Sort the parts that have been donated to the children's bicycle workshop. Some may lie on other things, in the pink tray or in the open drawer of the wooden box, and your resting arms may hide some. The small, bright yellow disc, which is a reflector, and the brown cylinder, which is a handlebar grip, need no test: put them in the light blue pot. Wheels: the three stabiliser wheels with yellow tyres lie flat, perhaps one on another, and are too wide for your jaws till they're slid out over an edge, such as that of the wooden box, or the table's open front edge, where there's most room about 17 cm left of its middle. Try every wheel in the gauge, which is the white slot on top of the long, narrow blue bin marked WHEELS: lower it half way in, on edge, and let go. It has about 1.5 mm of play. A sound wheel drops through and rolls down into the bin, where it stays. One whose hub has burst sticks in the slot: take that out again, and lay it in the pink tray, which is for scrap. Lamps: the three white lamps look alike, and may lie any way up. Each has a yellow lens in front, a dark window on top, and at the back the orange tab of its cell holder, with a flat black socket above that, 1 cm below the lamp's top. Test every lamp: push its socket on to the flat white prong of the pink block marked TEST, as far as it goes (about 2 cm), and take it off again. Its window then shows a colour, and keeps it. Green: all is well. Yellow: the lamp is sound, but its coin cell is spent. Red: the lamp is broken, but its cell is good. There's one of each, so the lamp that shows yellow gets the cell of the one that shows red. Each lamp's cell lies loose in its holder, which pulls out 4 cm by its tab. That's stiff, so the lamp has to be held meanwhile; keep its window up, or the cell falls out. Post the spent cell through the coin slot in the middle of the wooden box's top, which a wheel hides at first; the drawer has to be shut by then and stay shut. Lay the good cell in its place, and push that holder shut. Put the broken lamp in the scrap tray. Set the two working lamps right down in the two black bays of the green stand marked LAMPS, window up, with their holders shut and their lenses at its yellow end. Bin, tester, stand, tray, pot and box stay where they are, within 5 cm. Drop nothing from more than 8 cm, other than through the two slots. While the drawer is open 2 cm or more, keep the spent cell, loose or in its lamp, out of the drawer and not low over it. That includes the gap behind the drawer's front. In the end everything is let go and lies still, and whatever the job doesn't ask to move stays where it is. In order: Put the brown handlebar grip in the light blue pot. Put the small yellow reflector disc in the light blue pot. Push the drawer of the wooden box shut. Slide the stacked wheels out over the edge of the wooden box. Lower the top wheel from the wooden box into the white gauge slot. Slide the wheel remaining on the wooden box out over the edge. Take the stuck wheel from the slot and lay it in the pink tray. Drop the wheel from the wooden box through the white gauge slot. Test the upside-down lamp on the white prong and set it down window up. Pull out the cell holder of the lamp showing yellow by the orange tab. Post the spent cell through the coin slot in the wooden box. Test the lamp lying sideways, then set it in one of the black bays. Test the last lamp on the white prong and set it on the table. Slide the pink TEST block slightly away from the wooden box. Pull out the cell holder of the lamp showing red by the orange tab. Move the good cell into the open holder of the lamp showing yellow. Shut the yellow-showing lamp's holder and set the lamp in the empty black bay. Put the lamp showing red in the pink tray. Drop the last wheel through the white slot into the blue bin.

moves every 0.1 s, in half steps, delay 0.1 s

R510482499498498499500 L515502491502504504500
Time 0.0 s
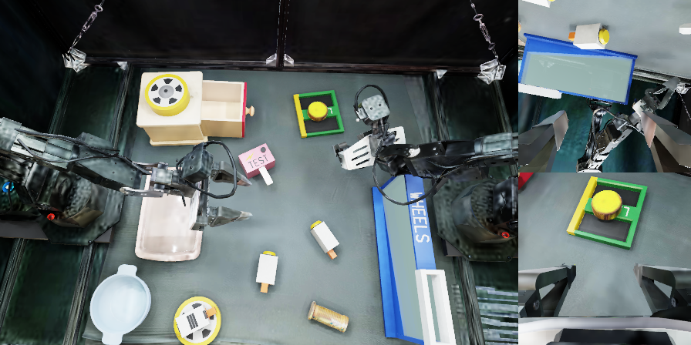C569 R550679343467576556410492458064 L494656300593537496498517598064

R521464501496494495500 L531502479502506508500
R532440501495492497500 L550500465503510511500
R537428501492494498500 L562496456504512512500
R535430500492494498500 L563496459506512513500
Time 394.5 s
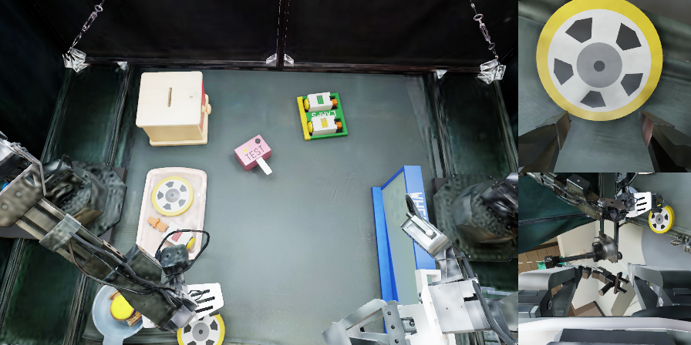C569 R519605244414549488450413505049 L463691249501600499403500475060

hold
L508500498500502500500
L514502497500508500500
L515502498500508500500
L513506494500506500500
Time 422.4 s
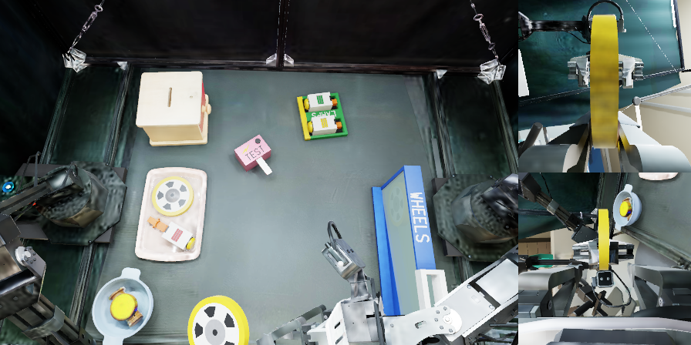C569 R501626241412548492453412487049 L486635233585453522455412484014

R494488506 L502490497
R494488506 L500490496
R494488506 L500490496
R494488506 L500490496
R495488509 L500492496
R495488509 L500492496
R496490507 L500490496
R497490505 L500492496
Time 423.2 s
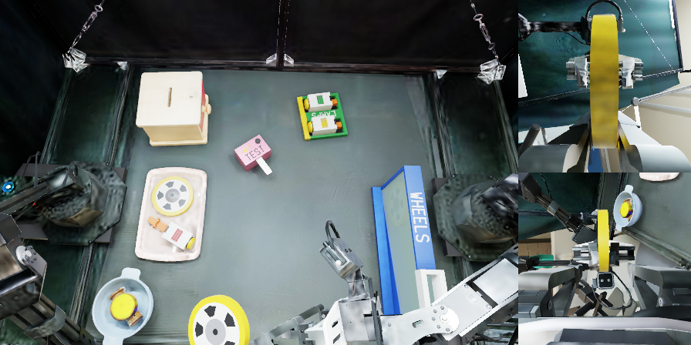C569 R500626242412547492454412488049 L486634234585452522455412484014

R498490503 L500492496
R498490503 L499494497
R498490503 L499496497
R498490503
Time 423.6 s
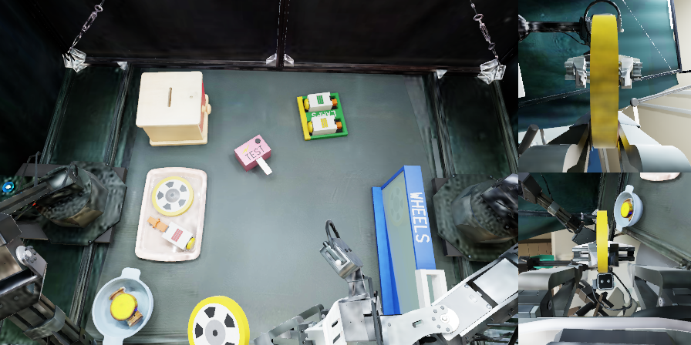C569 R500625242412547492454412488049 L486633233585452522454412484014

R500492504
R500494504
R501496503
R501496503
R501496503
R501496503
R501496503
R501496503
R501496503
R500496500
R500496500
R488502500
R475508499
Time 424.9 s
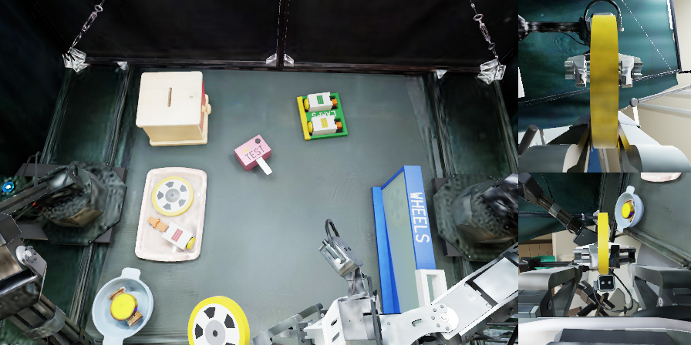C569 R499625242412547492454412489049 L486633233585452522454412484014

R464516497
R465524495502500497500
R473522495
R478520494
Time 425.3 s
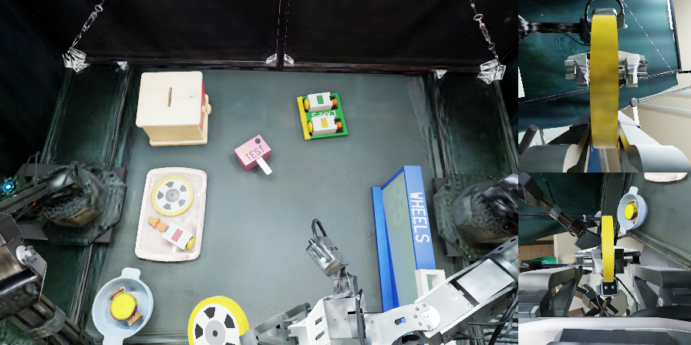C569 R494626242412546493454412489049 L486633233585452522454412484014

R481520493
R482520496
R484516495
R486516496
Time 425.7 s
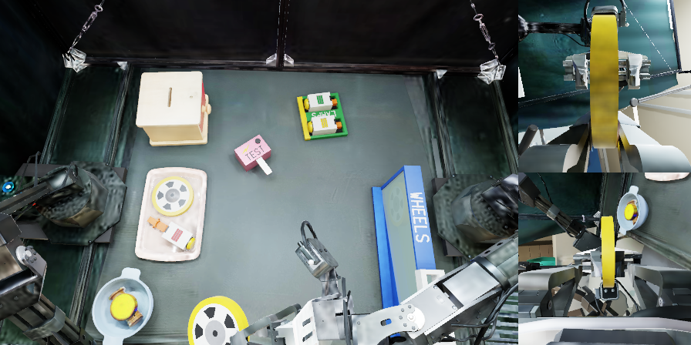C569 R491627242412547493454412489049 L486633233585452522454412484014

R486516496
R486516496
R489512495
R494510499
